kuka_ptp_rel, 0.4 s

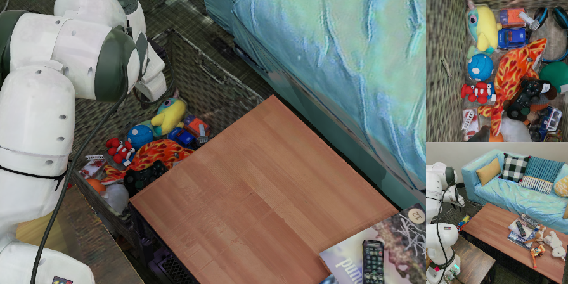R joints 38 50 5 -104 -8 158 84, 446 437 -7, 0 1 -100, 14 -99 -1, 79. Camera 60 -411 1310, 30 41 -86, 81 -59 0

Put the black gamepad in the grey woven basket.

GRIP(79.6)
